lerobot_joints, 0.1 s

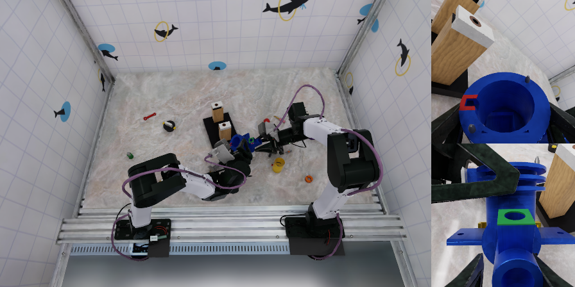R joints 9 99 56 -36 -59 -76, 288 -120 100, -2 86 -50, 100 1 -1, 36. L joints -70 110 46 43 -57 -64, 283 -44 118, 97 -18 -19, 1 -71 71, 64. Camera -174 2 945, 49 4 -87, 0 -100 -4
{"right_j1.pos": 9.1, "right_j2.pos": 98.9, "right_j3.pos": 55.6, "right_j4.pos": -35.8, "right_j5.pos": -59.2, "right_j6.pos": -76.2, "right_grip.pos": 39, "left_j1.pos": -70.1, "left_j2.pos": 109.8, "left_j3.pos": 46.1, "left_j4.pos": 42.9, "left_j5.pos": -57.1, "left_j6.pos": -64.1, "left_grip.pos": 69}

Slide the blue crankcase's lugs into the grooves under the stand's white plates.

{"right_j1.pos": 5.8, "right_j2.pos": 99.0, "right_j3.pos": 59.9, "right_j4.pos": -45.8, "right_j5.pos": -60.1, "right_j6.pos": -82.8, "right_grip.pos": 38, "left_j1.pos": -70.1, "left_j2.pos": 109.7, "left_j3.pos": 45.9, "left_j4.pos": 42.7, "left_j5.pos": -57.3, "left_j6.pos": -64.1, "left_grip.pos": 24}
